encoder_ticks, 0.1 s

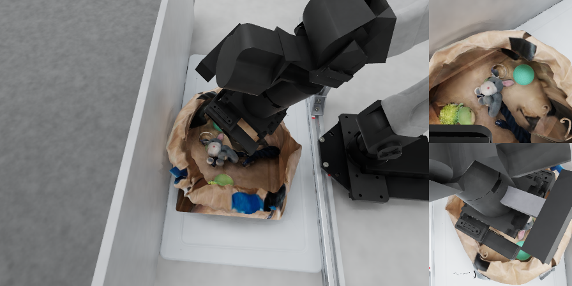R joints 9 72 50 -46 17 37, 245 15 124, 40 -23 -89, -52 -86 -1, 74. Camera 293 261 551, 3 -46 -89, -100 -8 1
2148,2864,2613,1523,2236,2468,74

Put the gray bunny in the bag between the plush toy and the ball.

2151,2830,2697,1388,2202,2401,74
